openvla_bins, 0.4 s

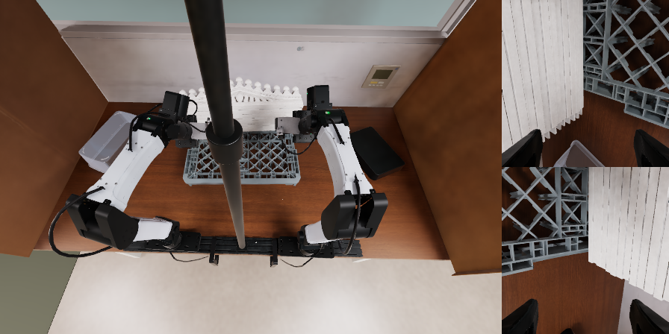R 166 -143 773, -15 -10 98, -3 -99 -10, 60. L -208 -126 765, 7 -12 99, 4 99 12, 59. Camera 863, 0 -50 -86

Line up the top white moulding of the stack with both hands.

done
